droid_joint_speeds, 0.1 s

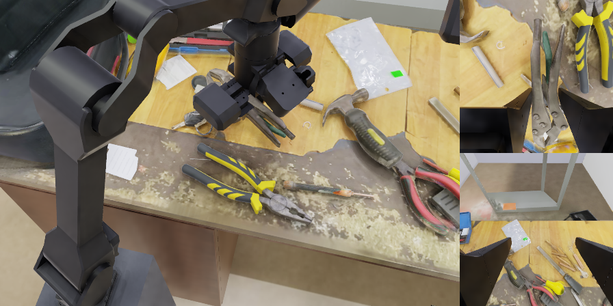R joints 0 70 74 -44 1 0, 354 -229 287, 77 -1 -64, -1 -100 0, 86. L joints -28 110 83 -64 0 96, 315 66 69, 0 0 -100, -83 56 0, 32. Camera -118 -2 717, 47 11 -88, 23 -97 0

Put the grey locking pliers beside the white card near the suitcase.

[0.00, 0.00, 0.00, 0.00, 0.00, 0.00, 0.00, 0.49, -0.58, -0.76, 0.18, 0.00, 1.01, 1.00]
